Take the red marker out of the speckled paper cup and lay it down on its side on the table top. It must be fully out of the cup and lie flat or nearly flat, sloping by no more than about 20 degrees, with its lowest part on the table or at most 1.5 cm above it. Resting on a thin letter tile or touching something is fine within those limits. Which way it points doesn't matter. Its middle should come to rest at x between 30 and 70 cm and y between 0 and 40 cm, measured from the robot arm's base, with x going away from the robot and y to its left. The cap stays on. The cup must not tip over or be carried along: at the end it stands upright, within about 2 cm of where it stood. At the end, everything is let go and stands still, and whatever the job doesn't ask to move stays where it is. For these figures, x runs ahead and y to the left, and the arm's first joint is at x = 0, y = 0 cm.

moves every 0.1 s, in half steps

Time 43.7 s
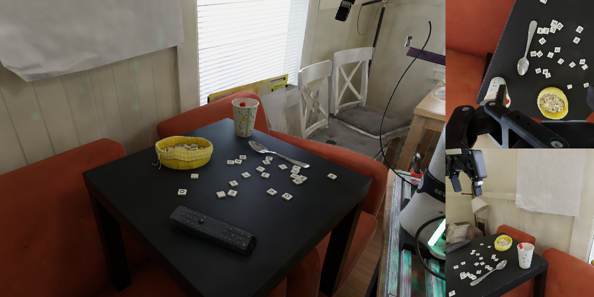C530 R570525438478597500462492408088e664474350

R484510514500490502460
R468522528500482502460
R450536546500468504460
R436546559500460504460
R445538556500466504464
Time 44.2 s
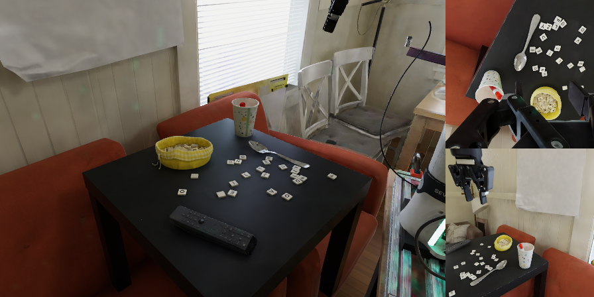C530 R564531443476597497476491403050e662471356

R442536559500462504474
R440534563501456504484
R453520551501466504494
R449524552500464504500
R445528554499458506500
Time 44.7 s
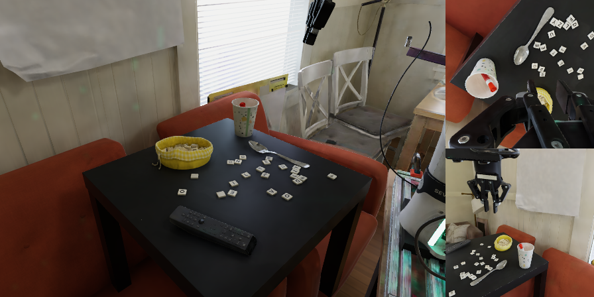C530 R556538451476597492499492400028e654465369

R438534561499452508500
R436540565499448508500
R435542567501448508500
R433544568501446506500
R435544569501446506500
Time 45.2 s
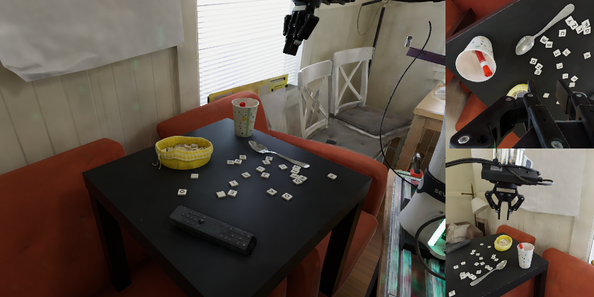C530 R546546459475595483531492405028e641460381

R435544569503446506500
R437546571503446506500
R439548571505446505500
R439552569505446505500
R441554567504446502500
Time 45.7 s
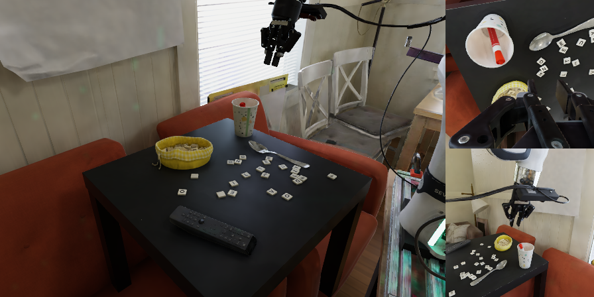C530 R536556468476594476561496421028e618459389

R444560564504446500500
R444564566504444500500
R446570562504446499500
R455568557502450500500
R462560548500458500500
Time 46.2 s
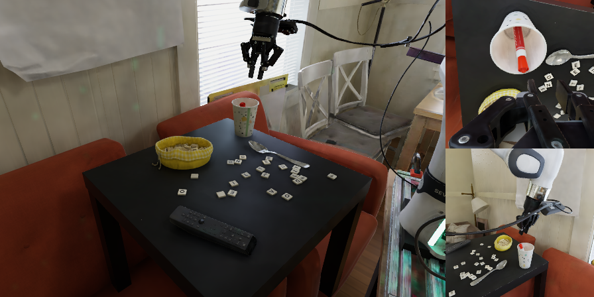C530 R527569477482595473583499444028e589466392

R470552535498466502500
R477540525496474501500
R480528518496478503500
R482520512495482505500
R483514510495486505500
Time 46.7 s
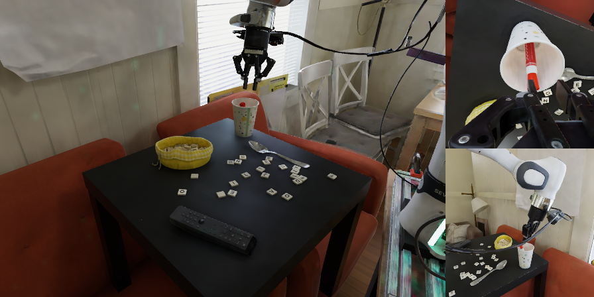C530 R524578480488595471590498457028e578472396

R485510508495488505500
R485510506495490505500
R485510506495490505500
R485510506495490505500
R487506506495492505500
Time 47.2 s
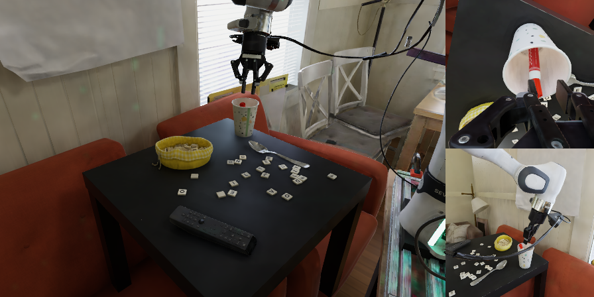C530 R523581480489595470593499462028e576474398

R487500506495496505500
R489496505495498505500
R489492505495498505500
R490492503495498505500
R490492503495498505500
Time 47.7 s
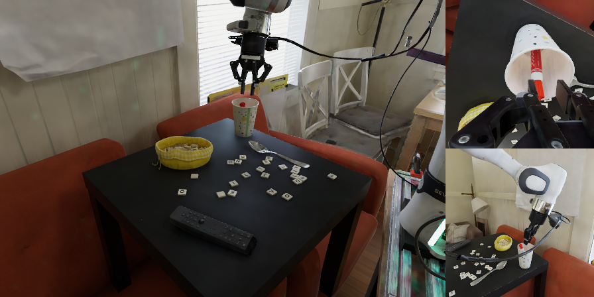C530 R522581481489595470593499463028e575475398

R494494503
R496496503
hold
hold
hold
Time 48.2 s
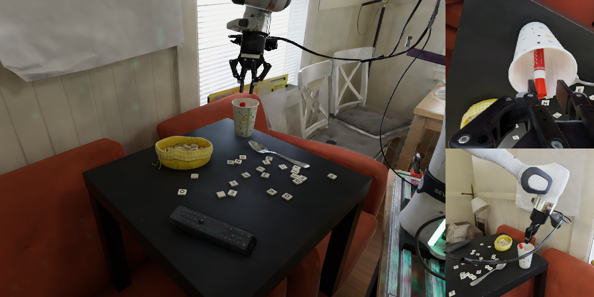C530 R522581481487594468593500464028e575476400

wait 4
R501514492500502500500
R498530484500504500500
R496546479
R497556477502506498500
R496556483504506499500
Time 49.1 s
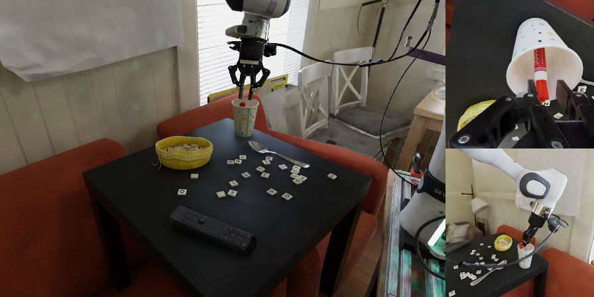C530 R521586478488593466593499463028e574476400

R497542490504506500500
R497532492506504501500
R497526496506504501500
R497526496506504501500
R497526494506504501500
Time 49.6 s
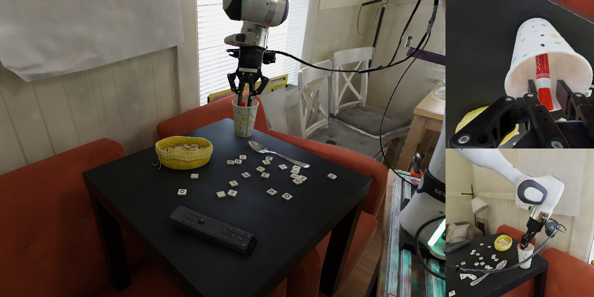C530 R520591477488593466593498462028e573478400

R499528494506502501500
R499528494506502501500
R499526496506502501500
R500520498506502501500
R502514500506502501500
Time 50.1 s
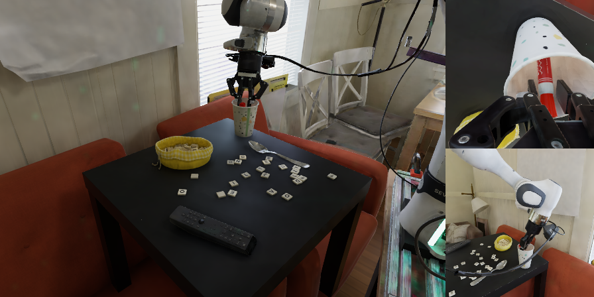C530 R520594475488593466592498462028e572478400

R502510502506502503500
R502508502506502503500
R502508502506502503500
R502508502506502501500
R502506498
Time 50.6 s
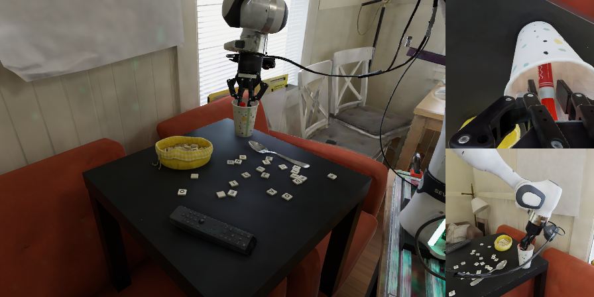C530 R520595476487594467592499461028e571478400

R500502496
R499498494
R499494494
R500492496
R500492498
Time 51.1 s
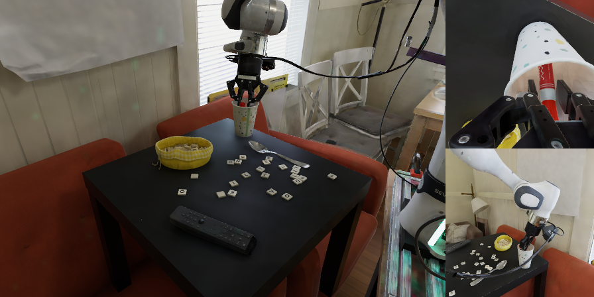C530 R520596476487594468592499461028e571478399

R502494498
R502496500
hold
hold
hold
hold
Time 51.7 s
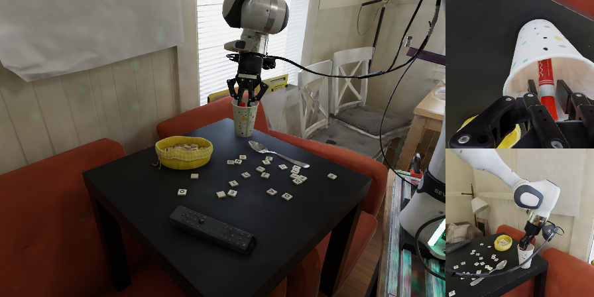C530 R519595475487594468592500461028e572478399

R502502502500500500472
R502502502500500500472
R502500502500500500476
R502500502500500500484
R500484498500500500484
R499468496500500500484
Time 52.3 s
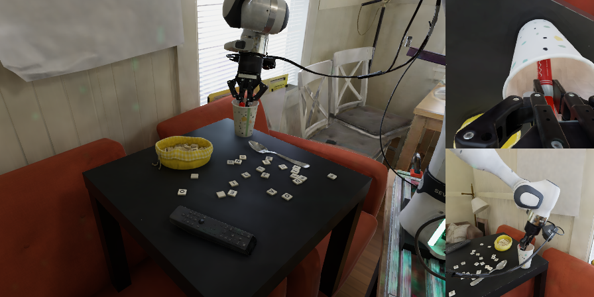C530 R519595475486594468592500461017e573477398

R497434490506500497490
R496404481513500494490
R491382471519500490490
R489374462524500489490
R489376456526500489490
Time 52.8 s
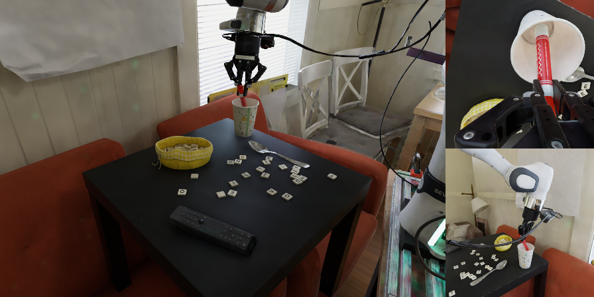C530 R517578474491597478592499462016e580470393

R492382453525500491490
R498420464517502494490
R505456474508502497490
R512486487
R512502497
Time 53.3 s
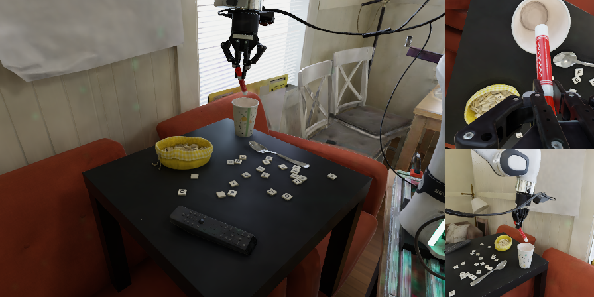C530 R516565469493599486592501462016e591464388

R510506499
R504502499
R502500500
hold
hold
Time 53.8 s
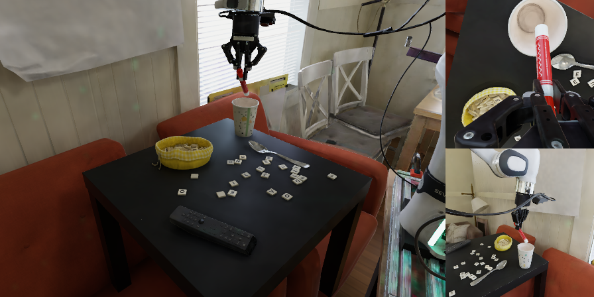C530 R517566469495599487592499461016e592463388

hold
hold
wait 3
R499498472506498501490
R501500446510496499490
R500502415516494498490
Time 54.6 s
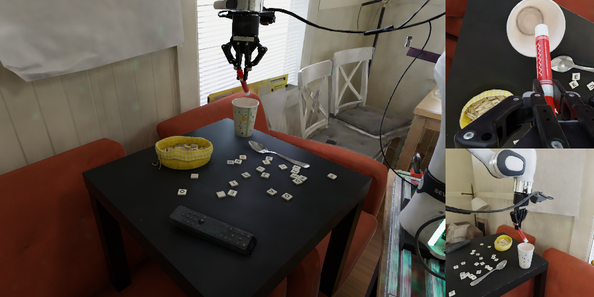C530 R517566467497600492592499462016e595462387

R503504396516492498490
R504504388518490500490
R506506386518490502490
R508508388520490502490
R509510390520490500490
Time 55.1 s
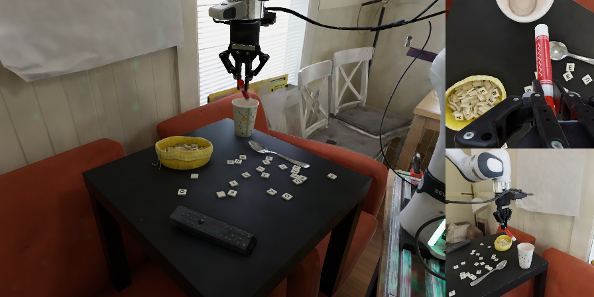C530 R516568448501600506595501468016e610458385

R511514393522490499490
R511518397522490499490
R512520401525490497490
R512526405525490497490
R511528409527490495490
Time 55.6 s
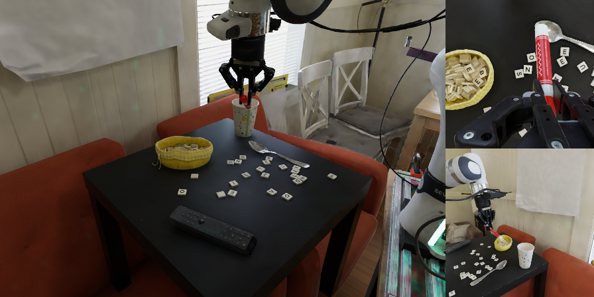C530 R517571429502597523597503476016e620458384

R511530411527490495490
R513534413527490493490
R512538417527490493490
R512542421527492493490
R511546425527492493490
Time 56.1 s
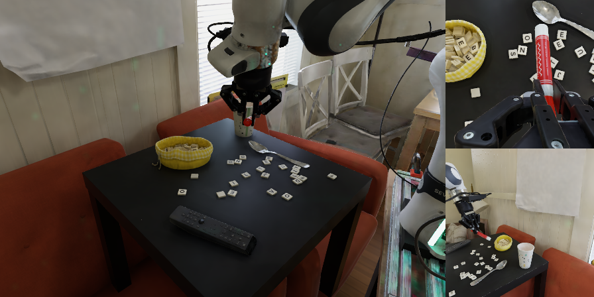C530 R518576411502592540599505484016e620457380

R511552427527492491490
R511556431529494490490
R508564436530494488490
R507568440530496486490
R507572446530496486490
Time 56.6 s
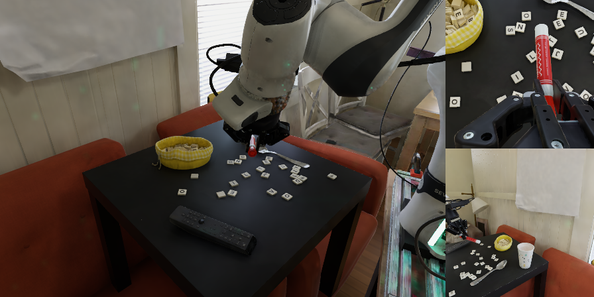C530 R519586395500585553600506492016e612457375

R504578452528498485490
R501582460528498487490
R496582465528498487490
R494562481522500489490
R491560489517502490490
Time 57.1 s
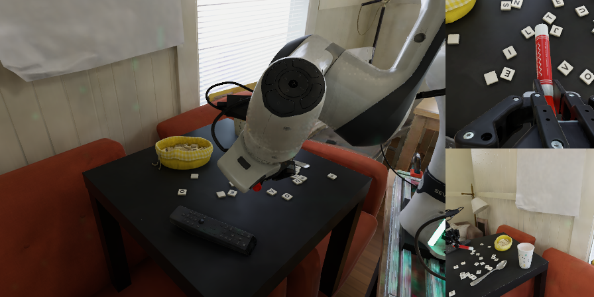C530 R520599385500578563600503496016e598460368

R490556497513504494490
R492552501509504493490
R494550501507504495490
R494540501505502495490
R492538501504502497490
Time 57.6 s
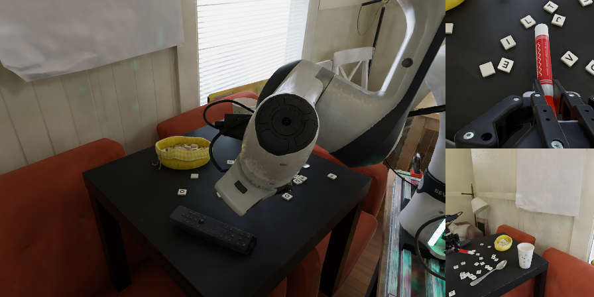C530 R520605384502576565600501496016e590463365

R494536501
R494536501
R494536501
R494538503
R494538503
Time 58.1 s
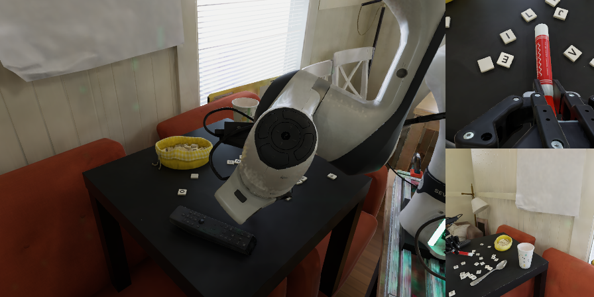C530 R520609383501575566600502496016e587464363

R494534503
R496528503
R496522503
R496518503
R496518503
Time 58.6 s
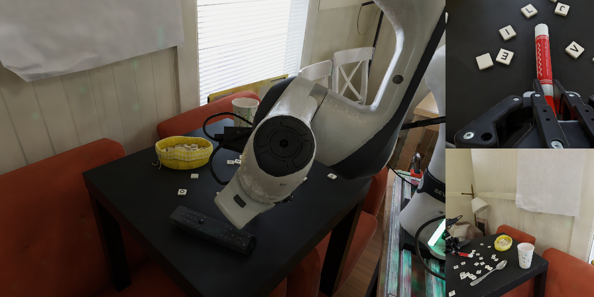C530 R520611383502575566600502496016e585465363

R496518503
R495516505
R497512506
R497506506
R500500504
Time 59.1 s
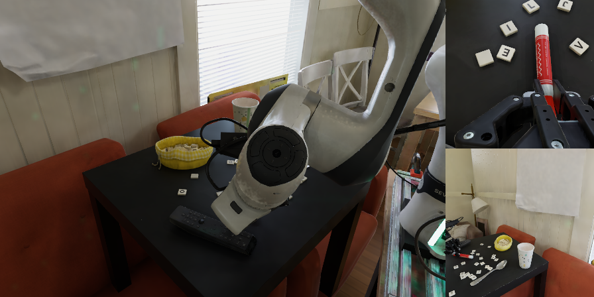C530 R519613383503575566600500495016e583467362

R500496504
R502494502
R504494500
R504494500
R504494500
R504494500
R504494500
R504494500
R504494502
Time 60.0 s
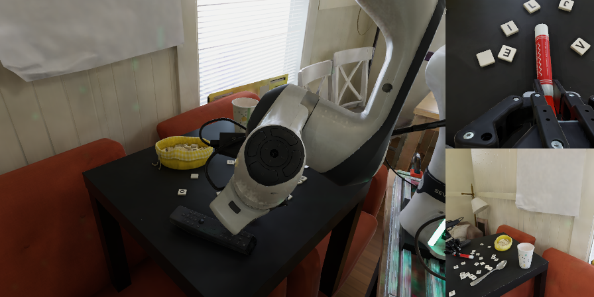C530 R519613384503575566600500495016e582467362

R504494502500500498532
R504494502500500498532
R504496500500500498532
R504498500500500498522
R505480493498500498512
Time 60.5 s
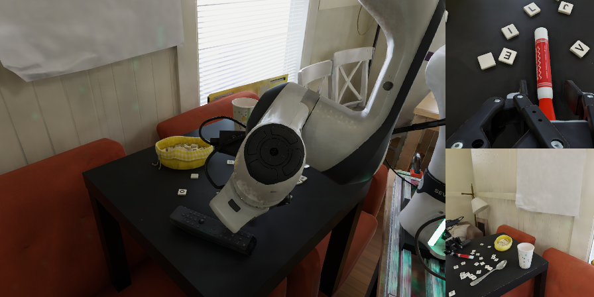C530 R519612384503574567600500495048e584466362

R504462484
R503420478
R503386472
R503362474
R503352478
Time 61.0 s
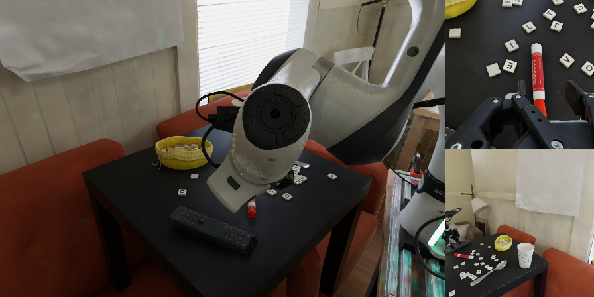C530 R518597381504574567600499495049e593462365

R506394485
R507440489
R507482491
R509506491
R505512491
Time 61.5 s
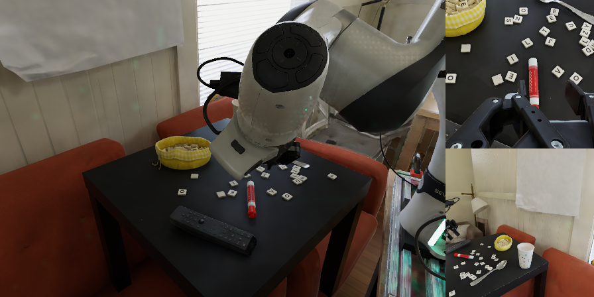C530 R519585380503575566600500495049e604459368

R501510492
R497508494
R494506497
R494504499
R492502501
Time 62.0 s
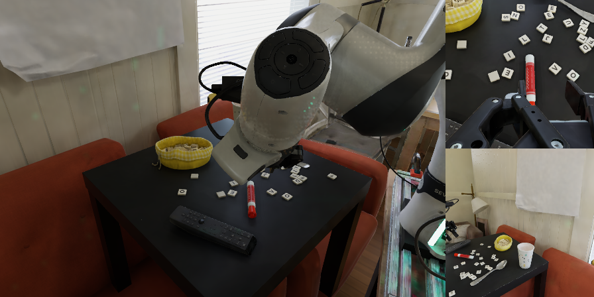C530 R520586379504575566600499495049e603459367

R492500501
R492500499
R494500499
R496500498
hold
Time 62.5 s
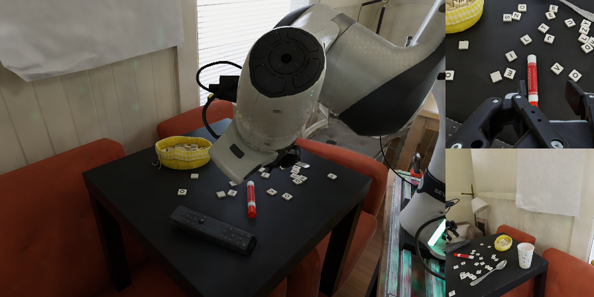C530 R519586379504575566600499495049e603459367

hold
hold
hold
hold
hold
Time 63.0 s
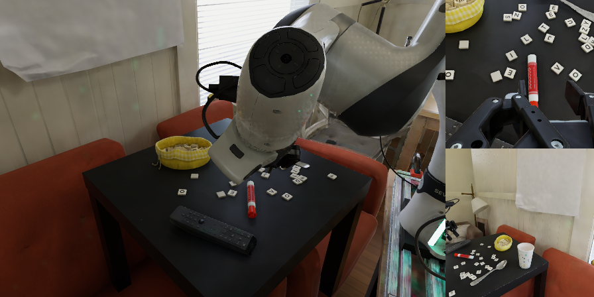C530 R519586379504575566600499495049e602459367

hold
hold
hold
hold
hold
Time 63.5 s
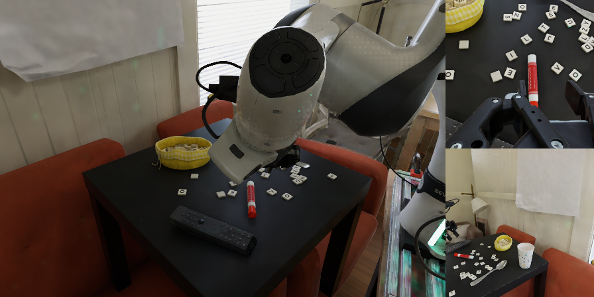C530 R519586379504575566600499495049e602459367

hold
hold
hold
hold
hold
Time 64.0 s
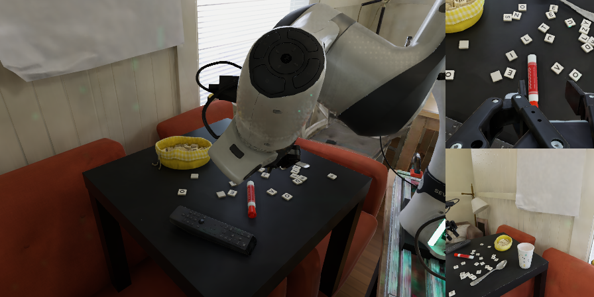C530 R519586379504575566600499495049e602459367

done
